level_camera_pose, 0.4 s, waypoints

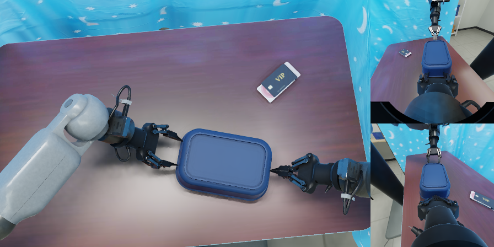R 219 1146 126, -70 71 13, 19 0 98, 2. L -20 1145 173, 69 71 -14, -20 0 -98, 62. Camera 1222, 0 98 21, 100 0 0
R555786281430571513519500598002 L495786293569571486480500402062

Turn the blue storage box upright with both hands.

R551780282428568513517499599003 L499781290577563492480513403062
